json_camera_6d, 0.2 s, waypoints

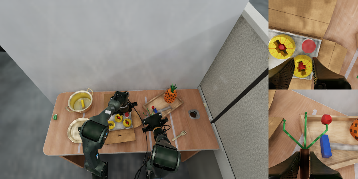R 118 193 1006, -12 -28 95, 91 -42 -1, 14. L -57 149 1003, 6 49 87, 92 -35 14, 29. Camera 1001, 0 -56 -83
{"right": {"position": [0.118, 0.193, 1.006], "rotation": [-0.407, -0.862, -0.302, 0.906, -0.423, -0.015], "gripper": 0.014}, "left": {"position": [-0.057, 0.149, 1.003], "rotation": [-0.376, -0.794, 0.477, 0.925, -0.354, 0.139], "gripper": 0.029}}

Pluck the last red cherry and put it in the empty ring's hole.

{"right": {"position": [0.118, 0.193, 1.006], "rotation": [-0.407, -0.862, -0.301, 0.906, -0.423, -0.014], "gripper": 0.009}, "left": {"position": [-0.016, 0.134, 0.991], "rotation": [-0.384, -0.789, 0.480, 0.918, -0.380, 0.111], "gripper": 0.030}}
